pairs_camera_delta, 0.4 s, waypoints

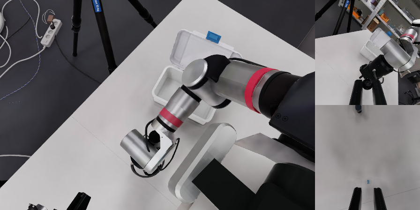R -38 213 876, 2 33 94, 52 80 -29, 18. L -200 254 620, 36 -75 55, 78 -8 -62, 14. Camera 940, 0 -31 -95

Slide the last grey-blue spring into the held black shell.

R: position x=-4 y=+6 z=+0 rotation rx=+1.8 ry=-3.3 rz=-5.9 grip=-1 | L: position x=+0 y=+0 z=+0 rotation rx=+0.0 ry=+0.1 rz=-0.8 grip=-14
